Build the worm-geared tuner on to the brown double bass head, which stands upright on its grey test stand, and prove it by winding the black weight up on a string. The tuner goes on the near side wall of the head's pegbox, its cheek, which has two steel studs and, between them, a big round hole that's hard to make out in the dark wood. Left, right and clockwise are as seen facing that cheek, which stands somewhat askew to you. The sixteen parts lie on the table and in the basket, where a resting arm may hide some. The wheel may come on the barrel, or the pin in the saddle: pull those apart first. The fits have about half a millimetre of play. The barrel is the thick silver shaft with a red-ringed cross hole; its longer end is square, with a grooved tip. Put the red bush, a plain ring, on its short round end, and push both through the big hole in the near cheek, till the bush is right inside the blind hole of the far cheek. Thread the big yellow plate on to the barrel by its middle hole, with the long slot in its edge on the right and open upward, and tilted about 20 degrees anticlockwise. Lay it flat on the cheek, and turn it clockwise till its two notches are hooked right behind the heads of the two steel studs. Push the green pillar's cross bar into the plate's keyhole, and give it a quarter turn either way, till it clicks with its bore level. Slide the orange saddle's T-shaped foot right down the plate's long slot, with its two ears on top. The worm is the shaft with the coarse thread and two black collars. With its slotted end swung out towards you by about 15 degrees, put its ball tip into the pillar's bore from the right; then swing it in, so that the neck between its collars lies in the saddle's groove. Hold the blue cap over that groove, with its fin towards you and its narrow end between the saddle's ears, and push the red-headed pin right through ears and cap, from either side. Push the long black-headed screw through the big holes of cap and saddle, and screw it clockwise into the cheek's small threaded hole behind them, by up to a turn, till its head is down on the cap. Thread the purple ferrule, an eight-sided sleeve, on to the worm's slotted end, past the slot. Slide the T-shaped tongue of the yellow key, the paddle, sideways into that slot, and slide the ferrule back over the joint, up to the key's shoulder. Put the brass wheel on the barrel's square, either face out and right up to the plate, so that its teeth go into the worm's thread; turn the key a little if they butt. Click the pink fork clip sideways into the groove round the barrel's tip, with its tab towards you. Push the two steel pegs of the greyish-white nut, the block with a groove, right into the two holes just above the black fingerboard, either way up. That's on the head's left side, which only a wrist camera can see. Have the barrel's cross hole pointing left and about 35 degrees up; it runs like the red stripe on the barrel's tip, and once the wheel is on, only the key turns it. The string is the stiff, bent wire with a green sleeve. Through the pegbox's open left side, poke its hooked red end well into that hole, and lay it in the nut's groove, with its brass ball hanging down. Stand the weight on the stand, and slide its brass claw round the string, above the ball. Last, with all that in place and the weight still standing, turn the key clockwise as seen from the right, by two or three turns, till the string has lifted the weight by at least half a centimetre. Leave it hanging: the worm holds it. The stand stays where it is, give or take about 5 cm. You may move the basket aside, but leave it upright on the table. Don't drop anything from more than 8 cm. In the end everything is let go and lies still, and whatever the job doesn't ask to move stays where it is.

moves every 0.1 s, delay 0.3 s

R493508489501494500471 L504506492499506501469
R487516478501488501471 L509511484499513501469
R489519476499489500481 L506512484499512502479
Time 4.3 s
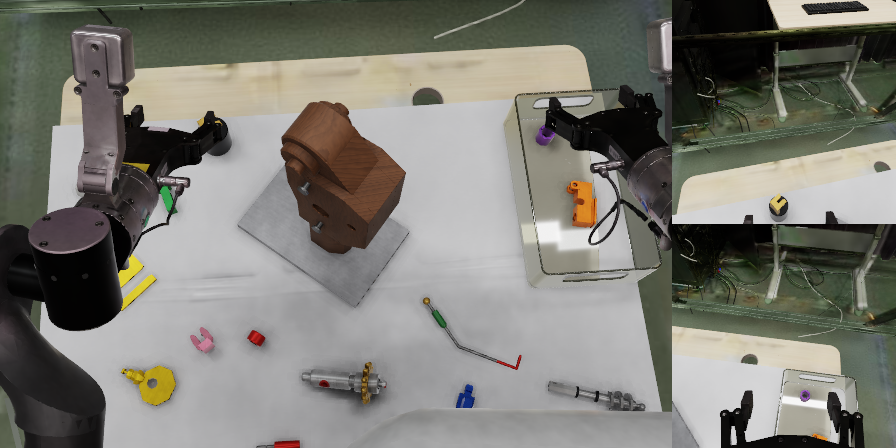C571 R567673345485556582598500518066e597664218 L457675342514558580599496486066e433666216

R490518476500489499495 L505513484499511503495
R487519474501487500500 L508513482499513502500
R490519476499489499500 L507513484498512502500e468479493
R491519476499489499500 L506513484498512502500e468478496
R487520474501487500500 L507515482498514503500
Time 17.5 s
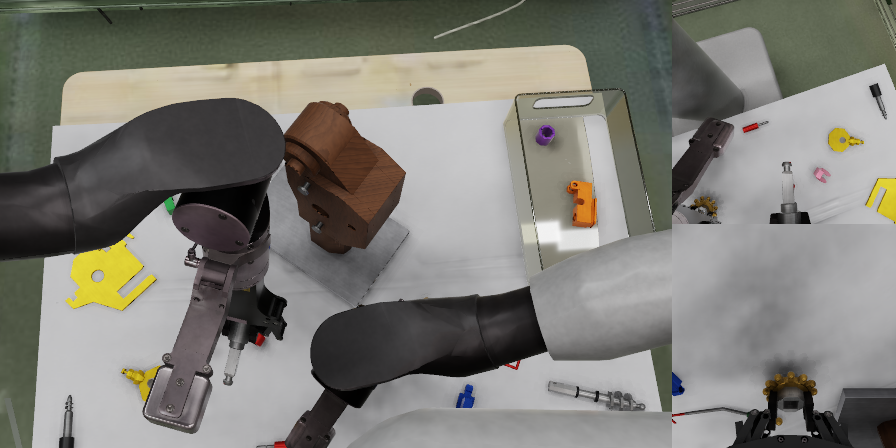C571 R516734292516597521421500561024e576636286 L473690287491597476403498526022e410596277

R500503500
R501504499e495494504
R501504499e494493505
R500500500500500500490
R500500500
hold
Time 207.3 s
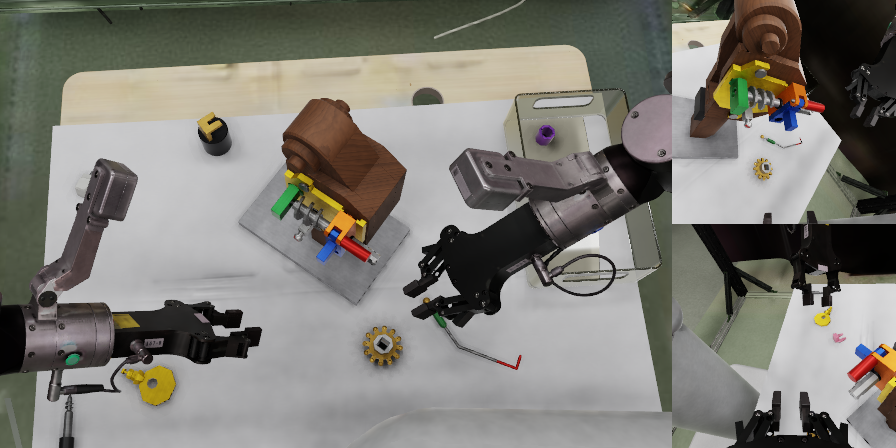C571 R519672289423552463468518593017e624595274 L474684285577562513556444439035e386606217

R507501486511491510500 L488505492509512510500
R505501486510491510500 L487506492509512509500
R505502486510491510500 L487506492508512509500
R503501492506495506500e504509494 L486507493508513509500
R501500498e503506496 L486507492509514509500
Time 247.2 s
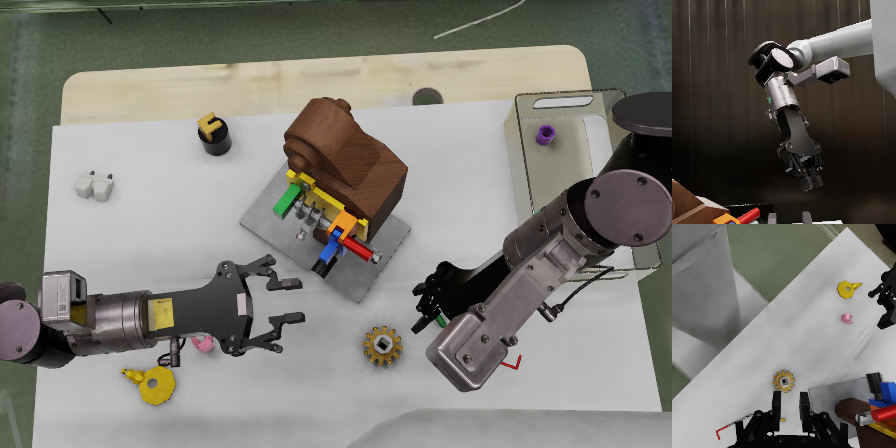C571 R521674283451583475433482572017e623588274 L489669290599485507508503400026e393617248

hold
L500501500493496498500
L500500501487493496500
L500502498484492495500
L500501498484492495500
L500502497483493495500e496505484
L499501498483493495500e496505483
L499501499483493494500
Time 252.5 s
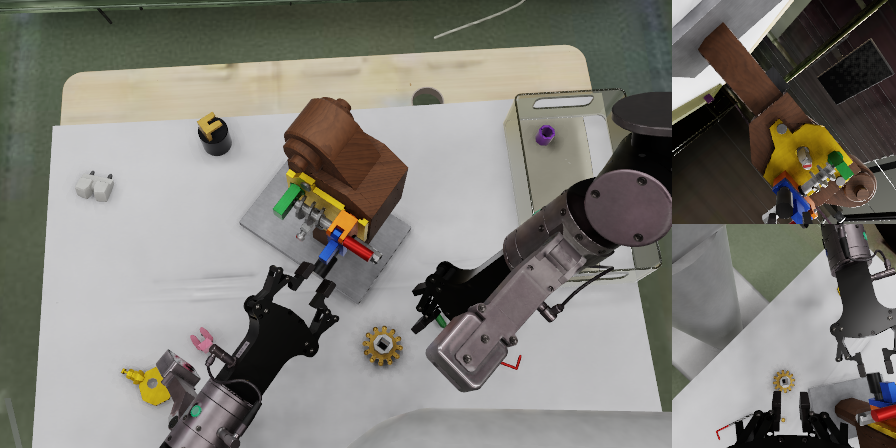C571 R521674283451583475433482572017e623588274 L494685300558499581435439545026e428650181

L503503503
L504504504
L504504505e521508496
L503502503500501500474e524507493
L498500503500499499474
L498502501500499500484
L499502501500499500484
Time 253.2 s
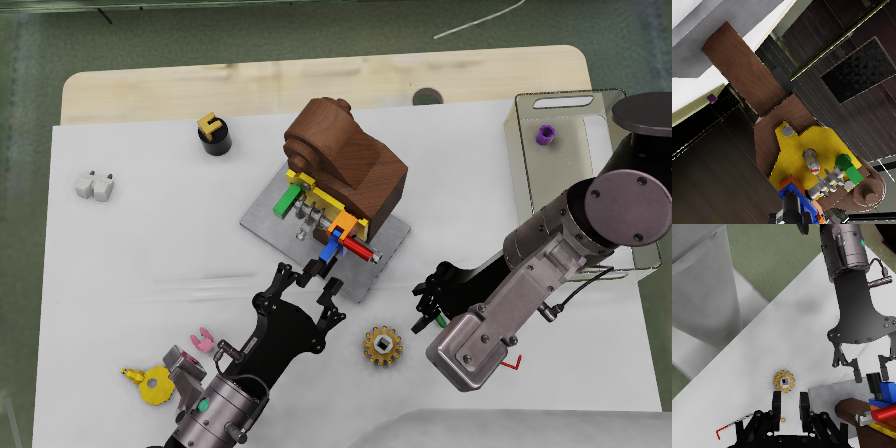C571 R521674283451583475433482572017e623588274 L496686302559499581435439546017e432652181

L498501501499499500484
L498501501
L498502501
L498502501
L498502501
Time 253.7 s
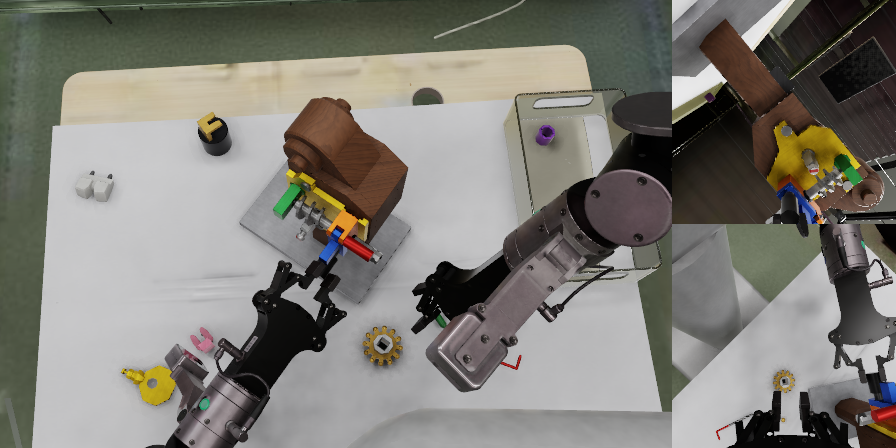C571 R521674283451583475433482572017e623588274 L496686302559499581435439546017e435652180

L498502501
L499501501
L499500501
L499501501505500507490
L499501500510500513490e517502494
L500501500511499515490e520503493
L499501501511499514490
L499501501511499514490
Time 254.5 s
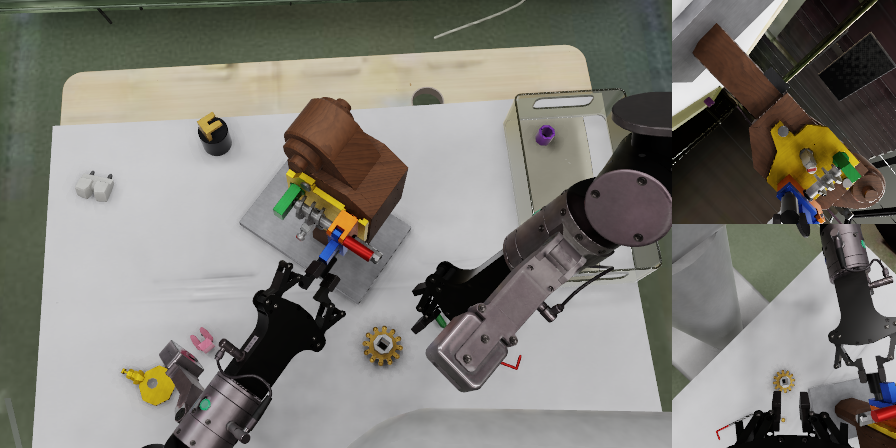C571 R521674283451583475433482572017e623588274 L496686302559499581444427540017e436652180

L500501501511499515490
L500501501511499515490
L500500501511500515490
L500500501511500514490
L500500501511499515490
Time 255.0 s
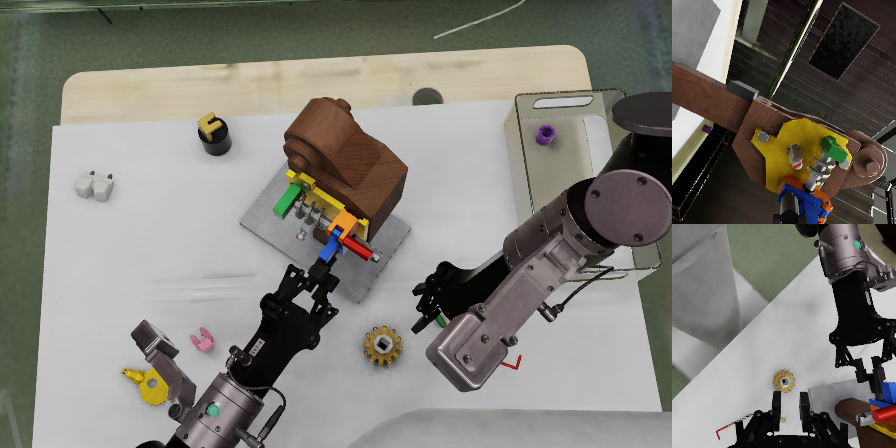C571 R521674283451583475433482572017e623588274 L496687302559499581468408522017e439653179

L500501501511499515490
L499500501511500515490
L499500501511500515490
L500500501511500515490
L500500501512500515490
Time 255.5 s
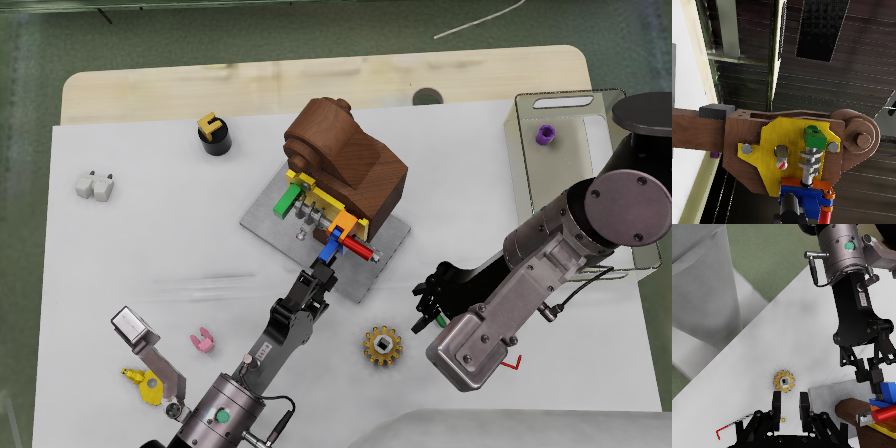C571 R521674283451583475433482572017e623588274 L496687302559499581493400504017e438653179

L500500501512500515490e501501501
L500500501511500514490e502501500
L500500501511499514490
L500500501511499514490
L500500501511500514490
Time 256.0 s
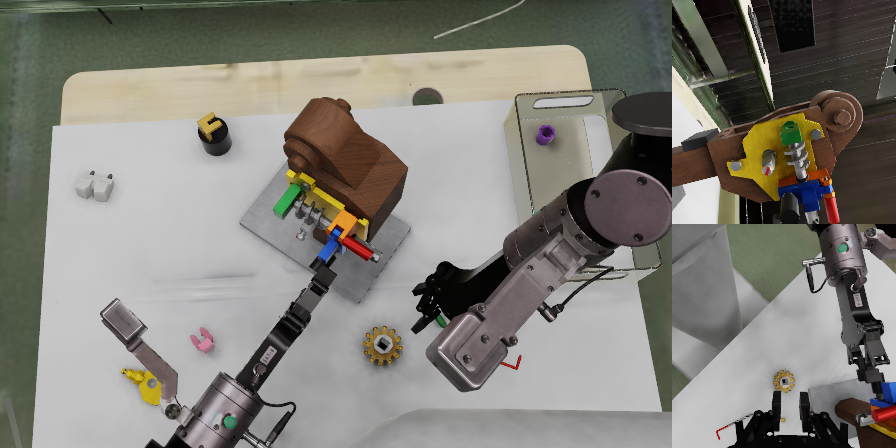C571 R521674283451583475433482572017e623588274 L496688302559499581521404484017e437653180

L500500501512500515490
L500500501512500515490
L500500501511500515490
L500500501511500515490
L500500501511500515490
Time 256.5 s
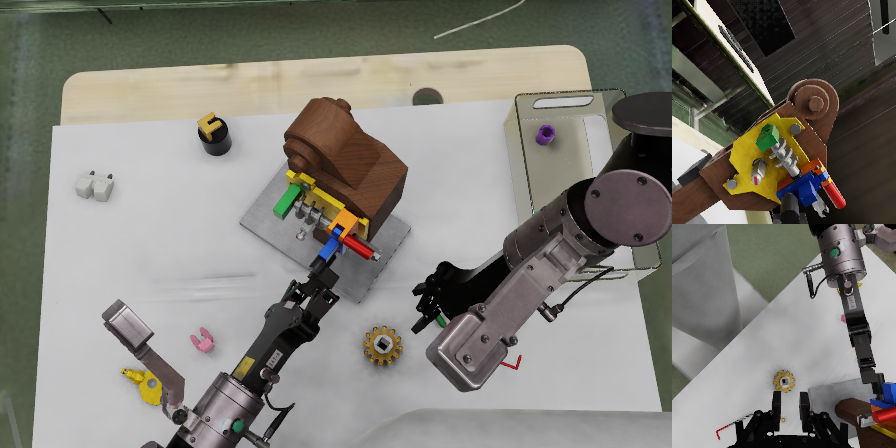C571 R521674283451583475433482572017e623588274 L496689302558499581547419465017e436653181

L500500501511500515490
L500500501511500515490
L500500501511500514490
L500500500511500514490
L500500500511500515490
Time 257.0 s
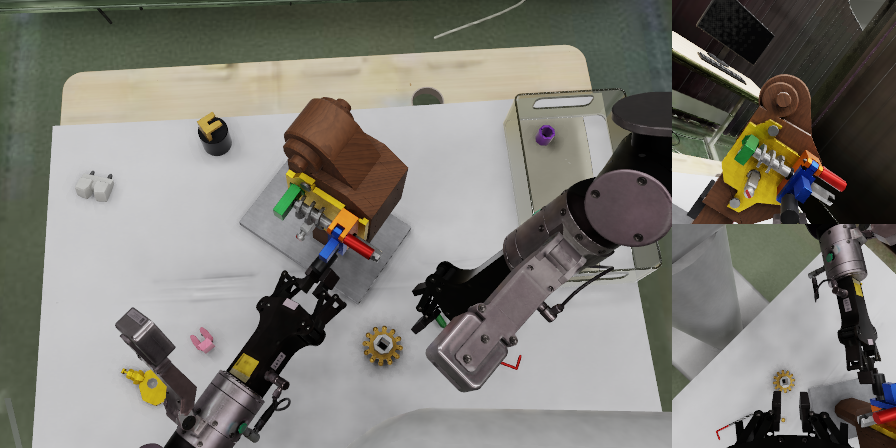C571 R521674283451583475433482572017e623588274 L496689303558499581568445451017e435653182

L500500501512500515490
L500500501512500515490
L500500500511500515490
L500499500511500515490
L500499500511500514490
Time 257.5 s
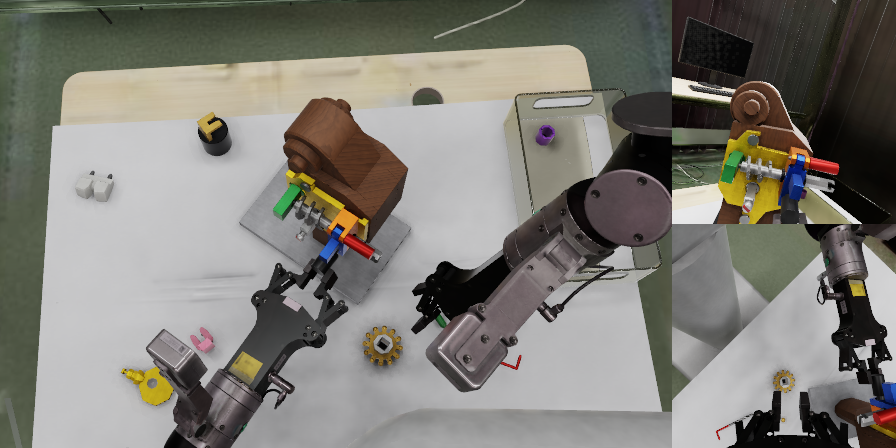C571 R521674283451583475433482572017e623588274 L495689303558499581579478443017e434653182

L500500500511500514490
L500500501511500515490
L500499501511500515490
L500499501511500515490
L500499501511500514490
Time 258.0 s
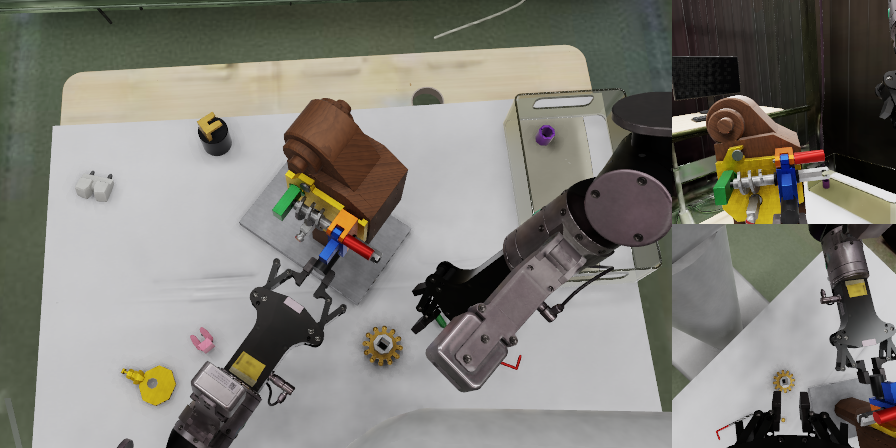C571 R521674283451583475433482572017e623588274 L495689303558499581581513442017e435654182

L500499500511500514490
L500499500511500515490
L500499500511500515490
L500499500511500514490
L500499500511500514490
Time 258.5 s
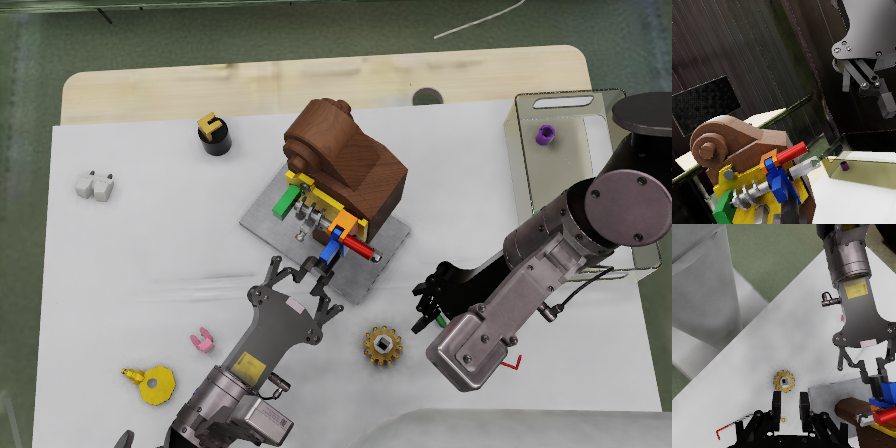C571 R521674283451583475433482572017e623588274 L494689304559499581572547449017e436654182

L500499500511499515490
L500499500511499515490
L500499500510500514490
L500499500510500514490
L500499500511500515490
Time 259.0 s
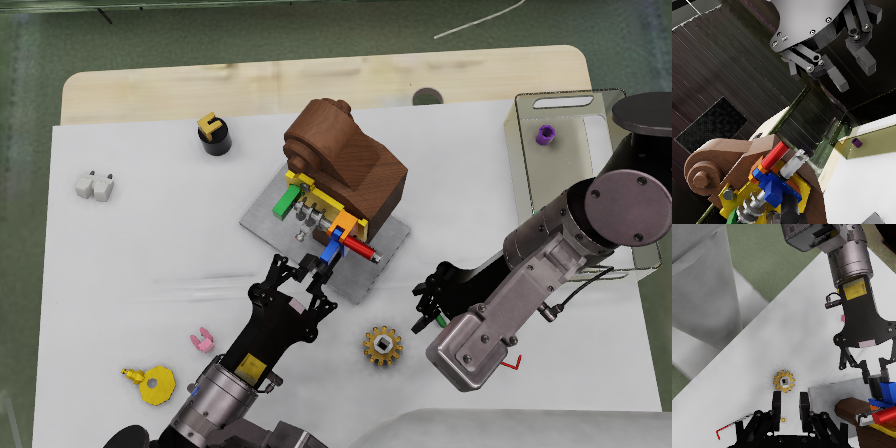C571 R521674283451583475433482572017e623588274 L494688304558499581555575462017e438654182

L501500500506500509490
hold
hold
hold
L500500500500500500514
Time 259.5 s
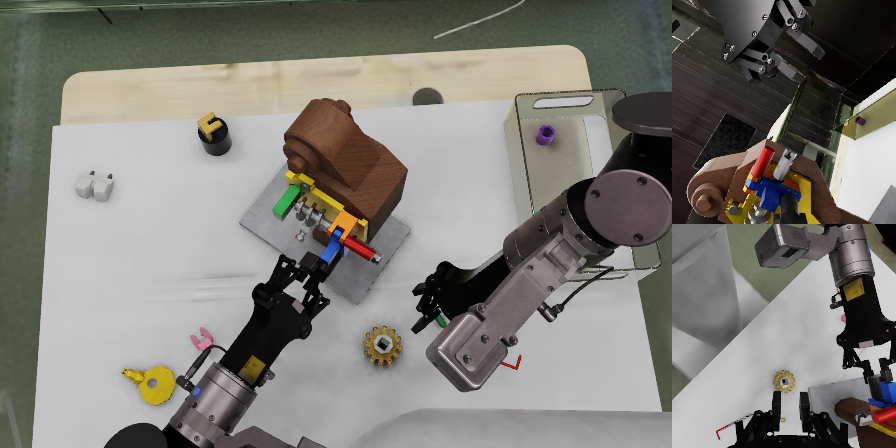C571 R521674283451583475433482572017e623588274 L494688305558499581540588473017e438654181

L500499500500500500507
hold
hold
hold
hold
hold
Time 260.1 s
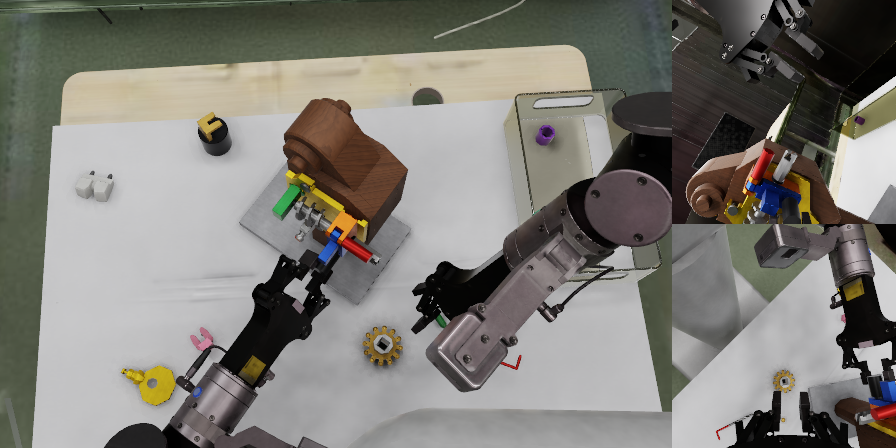C571 R521674283451583475433482572017e623588274 L494688305558499581539588473024e437653181

hold
L495498494497500496500
L490496488494500492500
L492496489491501489500
L496496494489501486500
L498496497489500485500
L499497498489500485500
L501498498489501486500
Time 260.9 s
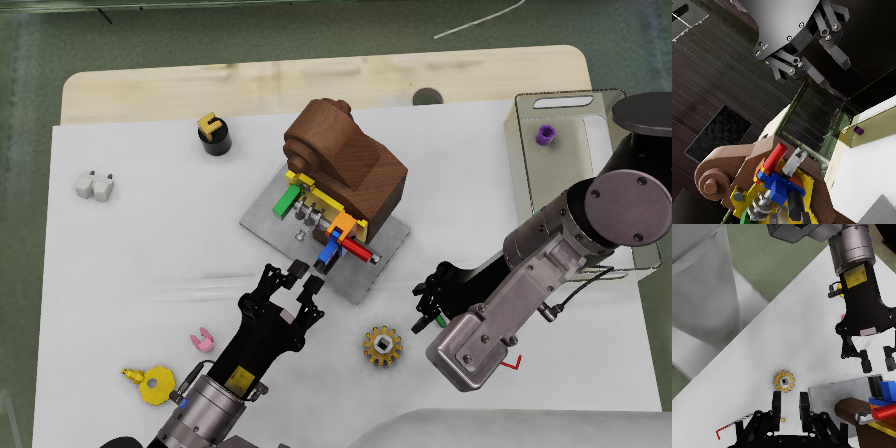C571 R521674283451583475433482572017e623588274 L491686301558499581554575462024e435651179

L501498498490501486500
L501499498490501485500
L501500498489501485500
L501501498488501486500
L502501499489500486500
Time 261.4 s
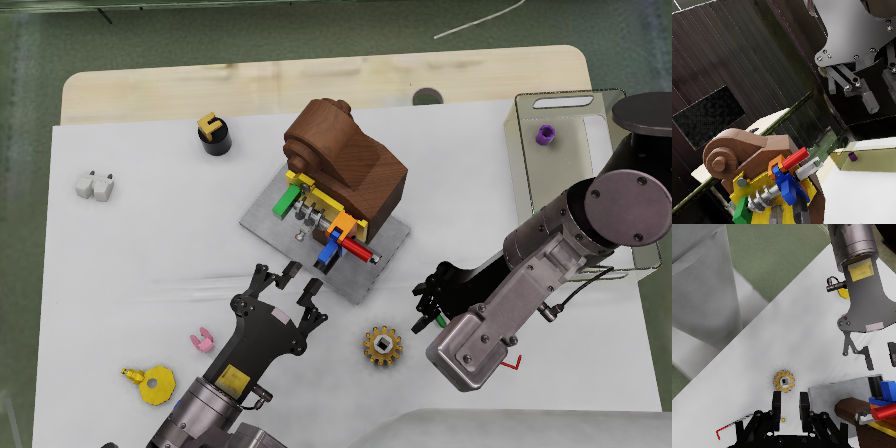C571 R521674283451583475433482572017e623588274 L491685300558498581573544448024e433650178

L502500499489500485500
L502501499489501485500
L502501499489501486500
L502501499489501486500
L502500499489501485500
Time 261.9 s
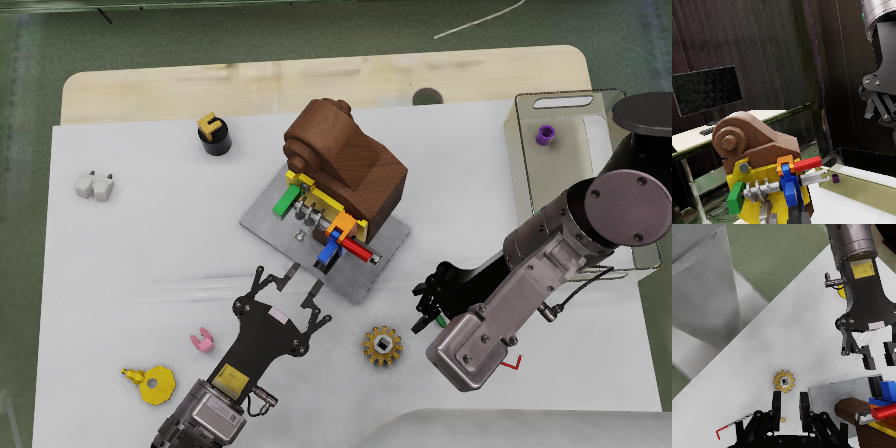C571 R521674283451583475433482572017e623588274 L491684300558499581581513442024e430649179

L501500499489500485500
L501500500490500486500
L502500499489501486500
L502501499489501485500
L502500500490500485500
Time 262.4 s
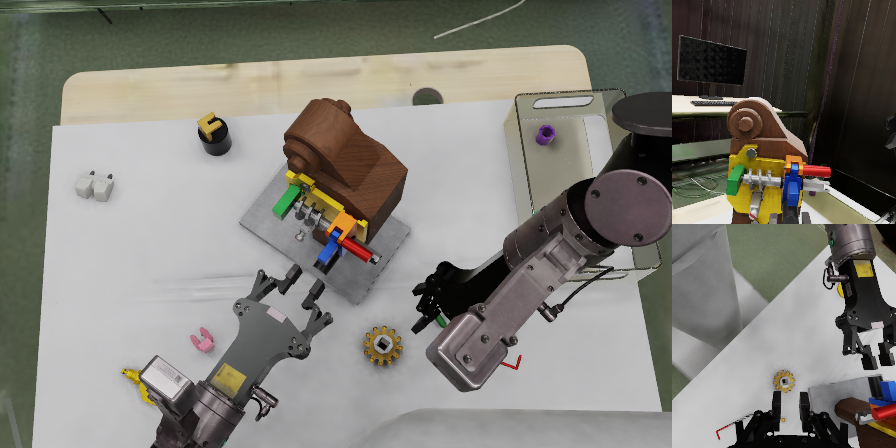C571 R521674283451583475433482572017e623588274 L491685300558499581579478443024e429649180

L502502500489500486500
L502502500489500485500
L502502500489500485500
L503503501489501485500
L503504501489501485500
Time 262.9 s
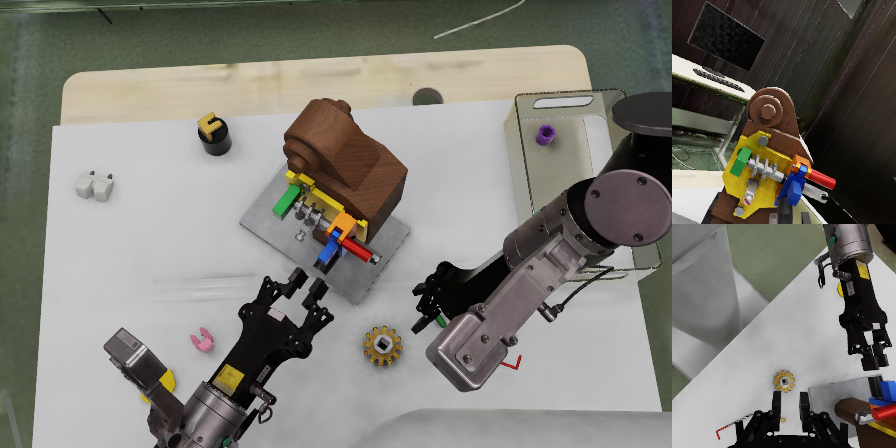C571 R521674283451583475433482572017e623588274 L492685299558499581568446451024e429649180

L503505502489500486500
L504506502490500487500
L504506502491500487500
L503505502493500490500
L502503501497500496500
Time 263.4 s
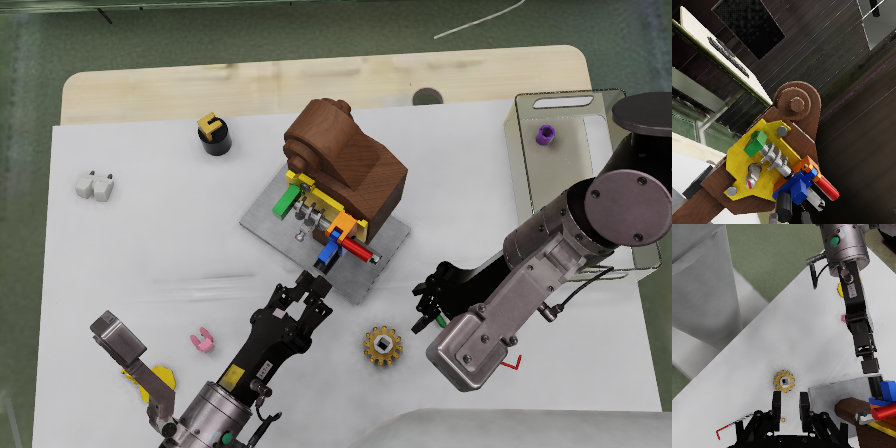C571 R521674283451583475433482572017e623588274 L494687300559499581549420464024e430650180

hold
hold
hold
L501501503
L503500505
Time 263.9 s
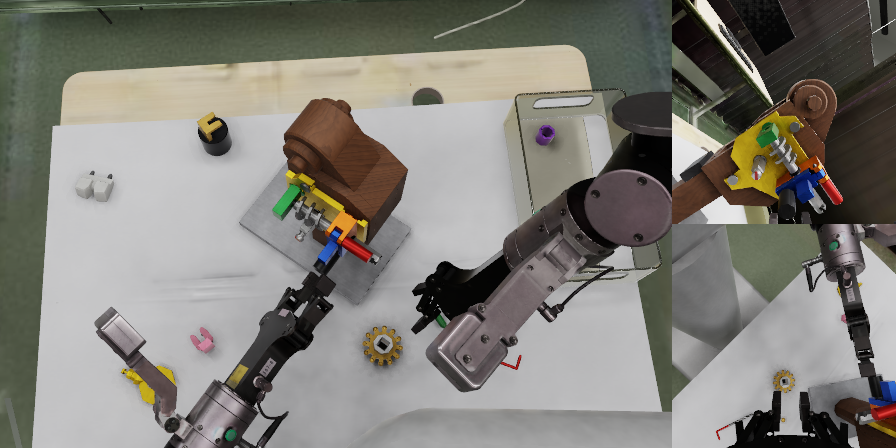C571 R521674283451583475433482572017e623588274 L495688300559499581541414469024e432651181

L503500505
L503501505499501500500
L504501506
L503500505
L501500503500500501477
L500501501500500501477
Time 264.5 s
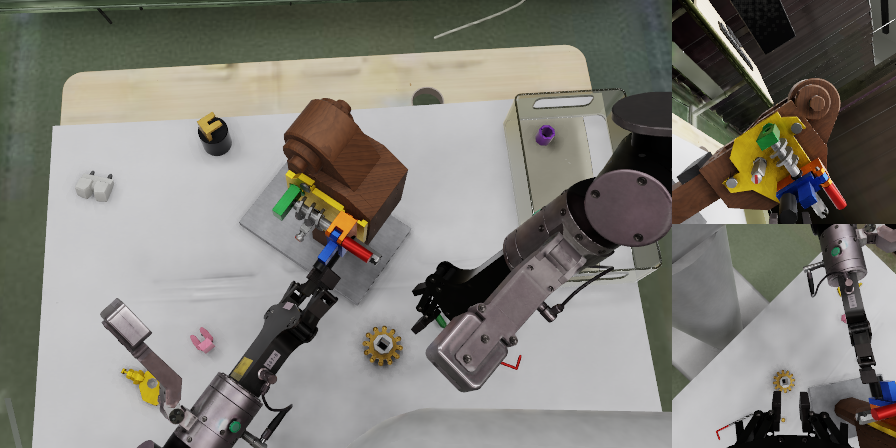C571 R521674283451583475433482572017e623588274 L496688302560499580541414469024e432653182

L500500500500500500484
L500500501500500500484
L500500501500500500484
hold
L500499500
L500499500
L500499501505500506490
L500499501510500513490
L500500501512500515490
L500500501511500514490
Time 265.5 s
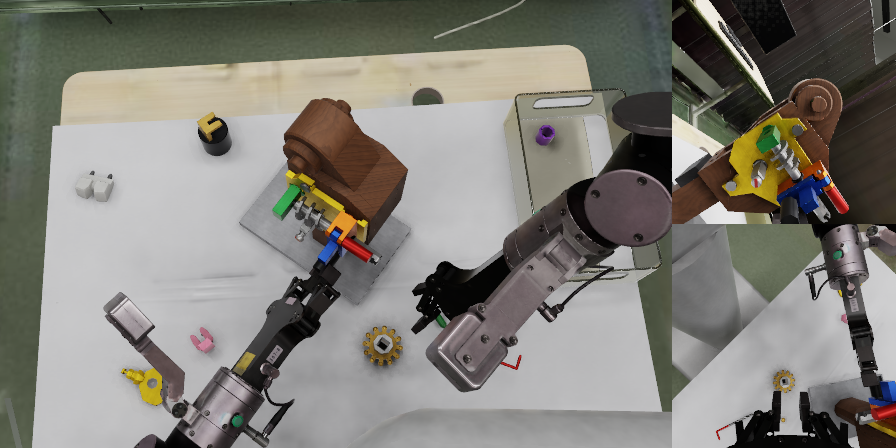C571 R521674283451583475433482572017e623588274 L496689303559500580545417467017e432653183

L500500501511500514490
L500500501511500515490
L500500501511500514490
L500500501511500514490
L500500501512500515490
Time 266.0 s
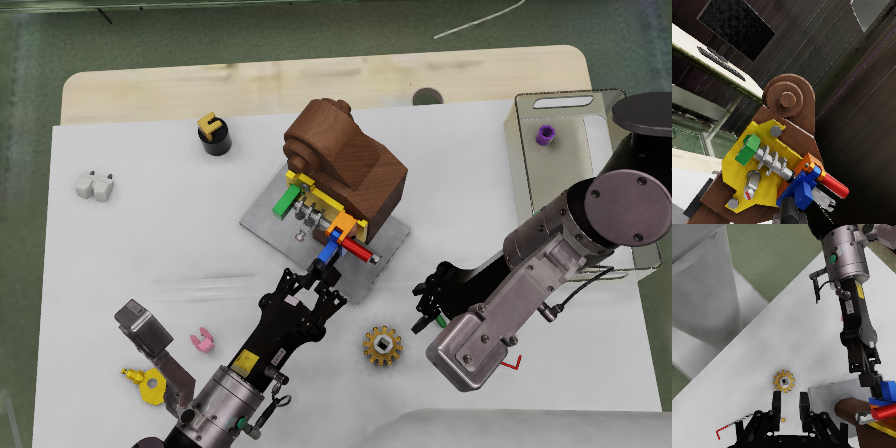C571 R521674283451583475433482572017e623588274 L496689303559500581565441452017e431653184

L500500501512501515490
L500500501511501514490
L500500501511500514490
L500499501511500514490
L500499501511500514490
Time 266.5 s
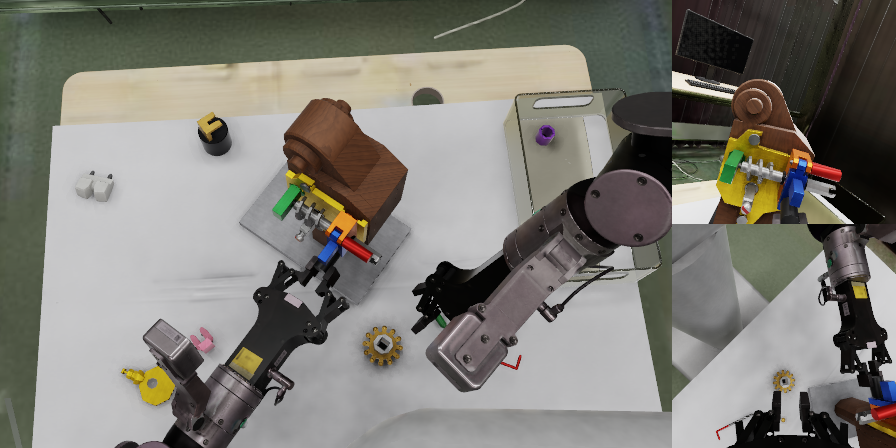C571 R521674283451583475433482572017e623588274 L496689304560500580577473442017e430653185

L500500501511500514490
L500500501511500514490
L500499501511500515490
L500499501511500515490
L500499501511500514490
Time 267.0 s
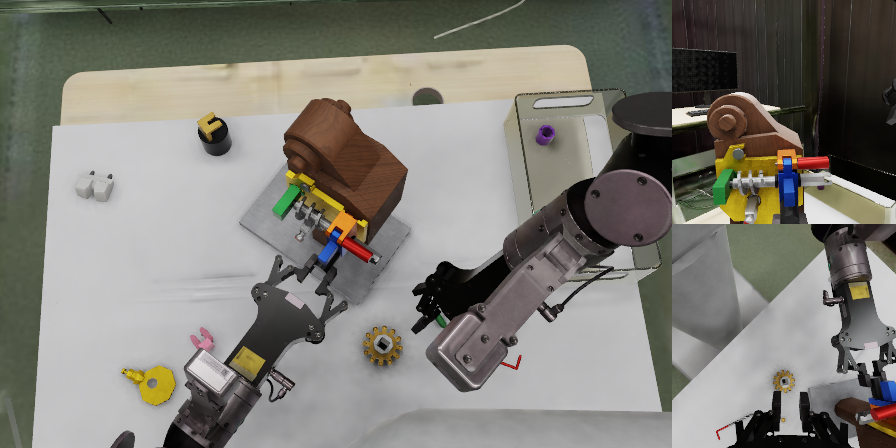C571 R521674283451583475433482572017e623588274 L495689304560500580580507441017e430654185

L499499500511500514490
L499499500511500514490
L500499500511500514490
L500499500511500514490
L500499500511500514490
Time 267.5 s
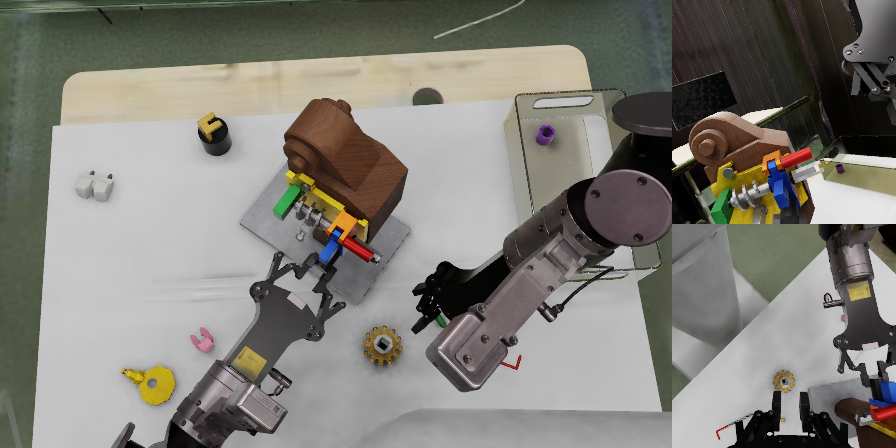C571 R521674283451583475433482572017e623588274 L495689305560500580572544447017e431654185

L500499500511500514490
L500499500511500514490
L499499500511500514490
L499499500511500514490
L500500500500500500490
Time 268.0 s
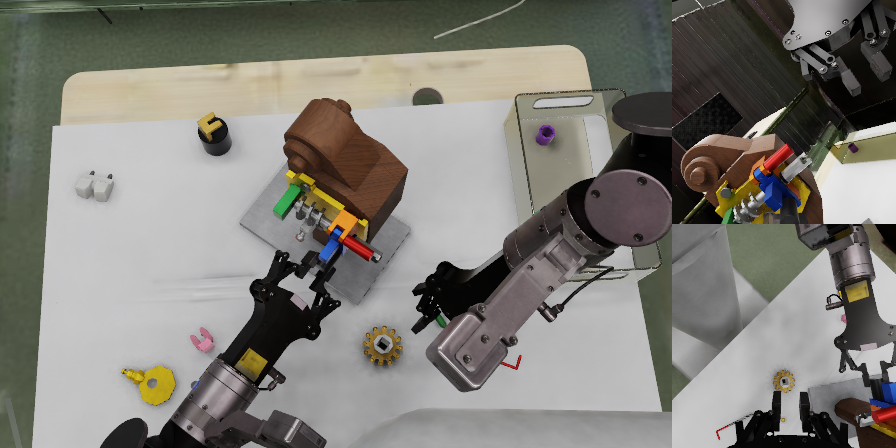C571 R521674283451583475433482572017e623588274 L495688305560500580558570457017e432654184

L500500500500500500490
L500500500503500504490
hold
hold
hold
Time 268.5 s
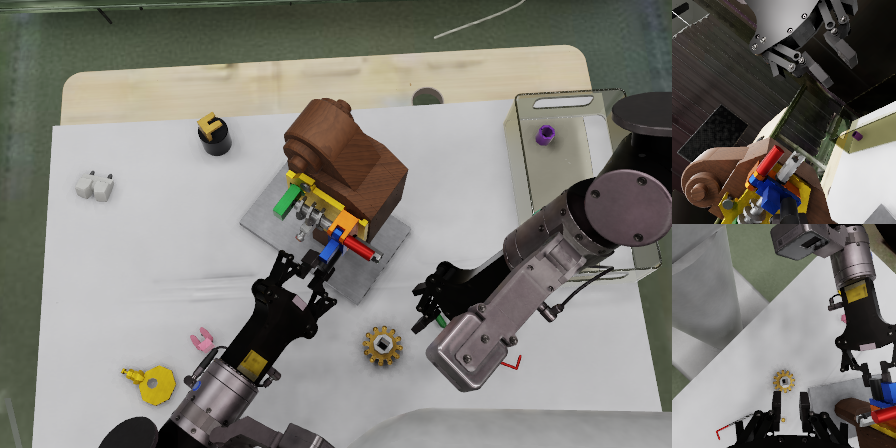C571 R521674283451583475433482572017e623588274 L495688305560499580550578463018e432654184

L500500500500500500514
L500500500500500500506
hold
hold
hold
hold
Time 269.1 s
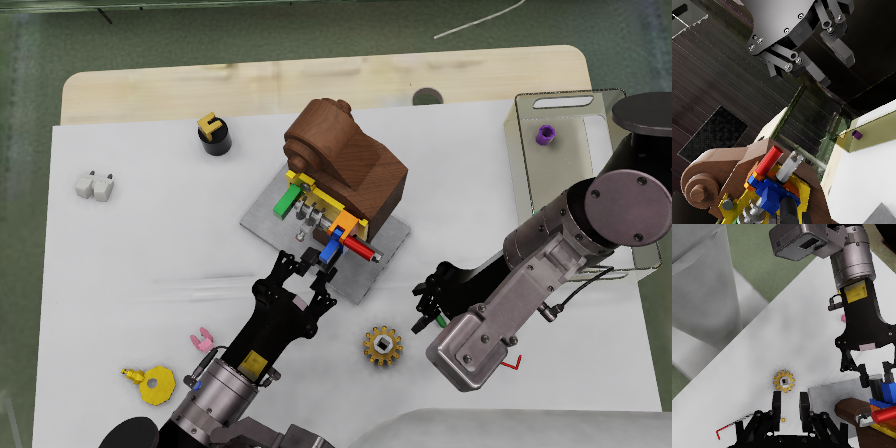C571 R521674283451583475433482572017e624589274 L495688305560500580550578463024e432654184

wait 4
R506503508499507500510 L493500492501501501500
R511506517498515501510 L487499484502502502500
R514510521498519500507 L484499483505506506500
R515511521498519500500 L485498485508510509500
R516512520497518500500 L484498489510510510500
R517513521497518500500 L485499490510510510500
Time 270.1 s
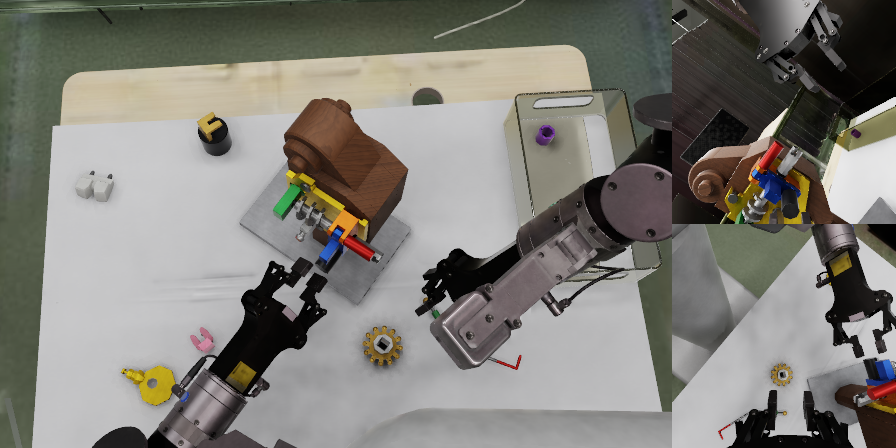C571 R525676289447583483446483582026e627590271 L491687300563498578546582465024e428651183

R517514522498519500500 L491501495505506506500
R517515522498519500500 L496501500
R518515521497518500500
R518515521497518500500e507512489
R518516522498519500500e506513490
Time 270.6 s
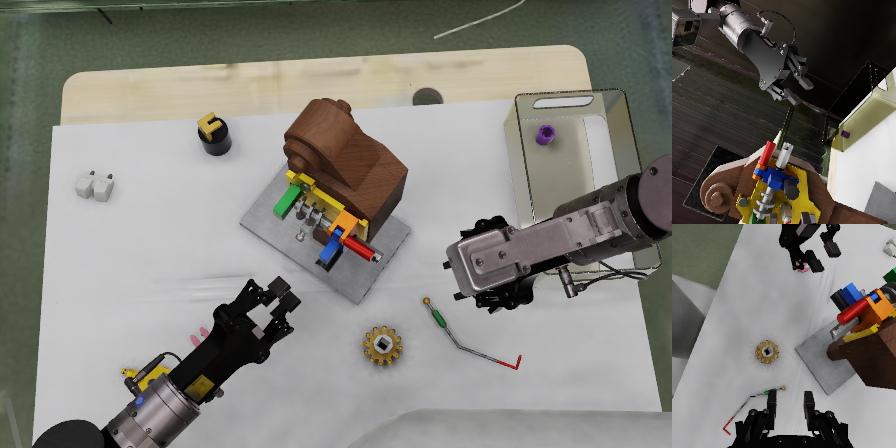C571 R532682301443582499477486596026e631594264 L486687296572498569531590470024e420648185

R517516522498519501500
R518516521498518500500
R519515522498518500500
R518515522498518500500
R519516523498518500500
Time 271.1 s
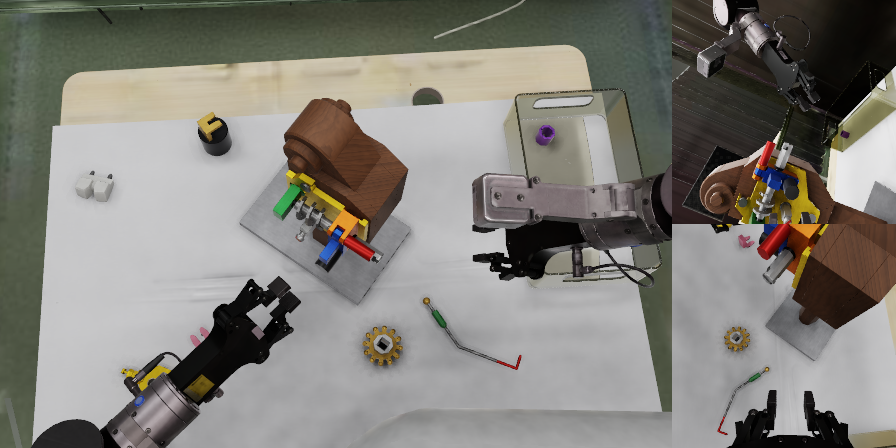C571 R541690313445582515510489599026e634598261 L486687296573498569531590470024e420648185

R518516522498518500500
R518516522498518500500
R517515522497518500500
R517516522497518500500
R517516523498517500500
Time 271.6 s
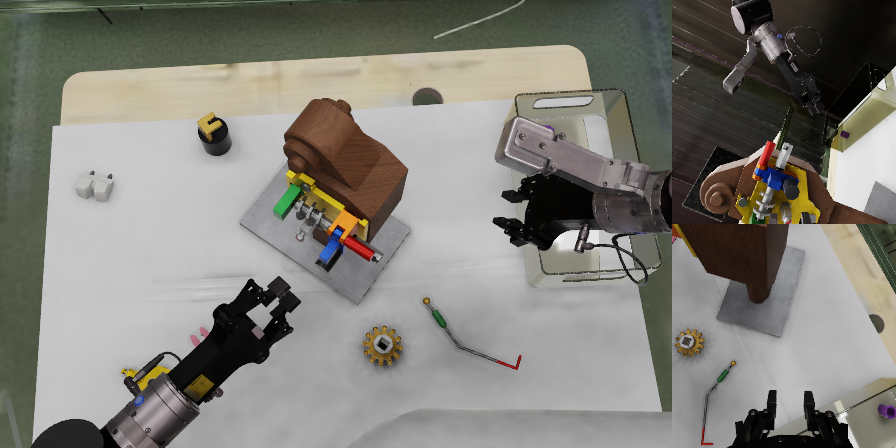C571 R550698325452582529543493590026e634602261 L486687296573498569530590470024e420648185

R517516522498517500500e496515503
R517516522498518500500e496516503
R517517521498518500500
R518517522498518500500
R518517523498518500500
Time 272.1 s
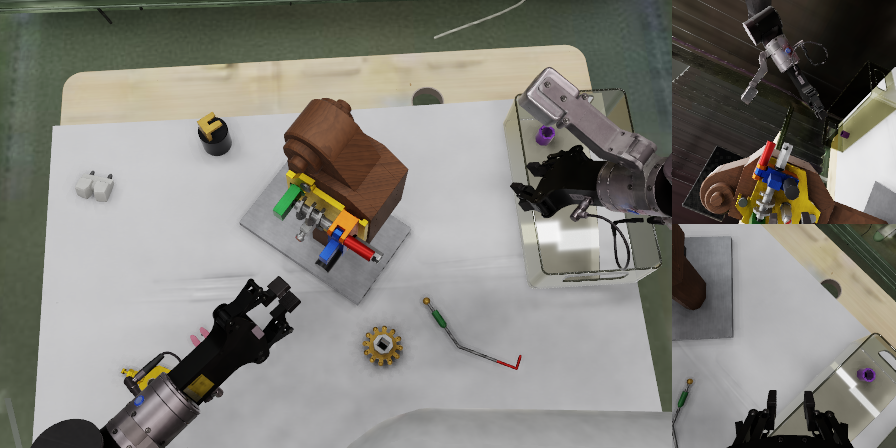C571 R560706338465584541573497568026e631608264 L486687296573498569530590470024e420648185

R518518523498518500500
R518518524498518500500
R518518523499517500500
R516517521499515500500
R511513514499510500500
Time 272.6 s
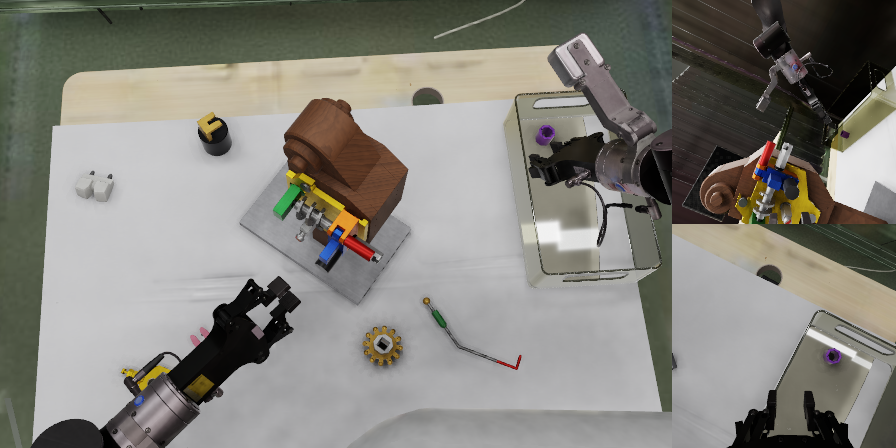C571 R569714349478586547590499543026e627613267 L486687296573498569530590470024e420648185

R506512511500506500500
R505514509500505500500
R504513507499504500500
R503510506499503500500
R501508505e495510501
